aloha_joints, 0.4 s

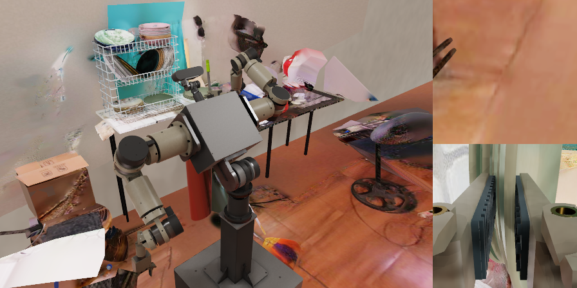R joints 72 90 65 89 -16 -47 -59, 834 -475 48, 95 -11 -31, 30 -4 95, 9. L joints -83 -90 109 -99 25 43 -29, 229 434 -531, 11 1 -99, 0 -100 -1, 75. Base. Camera -806 842 808, 67 -57 -48, -65 -76 0
[-1.442, -1.563, 1.902, -1.723, 0.429, 0.755, -0.503, 1.00, 1.255, 1.562, 1.133, 1.551, -0.271, -0.817, -1.036, 0.12, 0.000, 0.000, 0.000]

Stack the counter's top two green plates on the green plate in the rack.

[-1.442, -1.563, 1.902, -1.723, 0.429, 0.755, -0.503, 1.00, 1.245, 1.559, 1.135, 1.527, -0.268, -0.805, -1.033, 0.00, 0.000, 0.000, 0.000]
